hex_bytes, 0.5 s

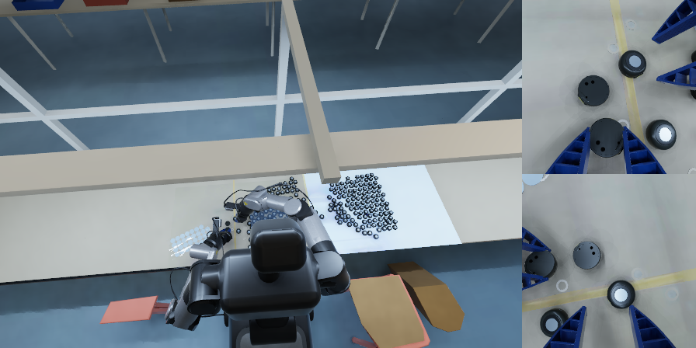R -158 1367 468, -43 90 -5, 11 11 99, 36. L -215 1388 400, 25 75 61, 96 -28 -5, 25. Camera 1420, -1 87 49, 100 1 0

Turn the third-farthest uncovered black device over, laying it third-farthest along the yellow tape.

80E8298406EE95A7AFA457D67CE839918861A7ED37
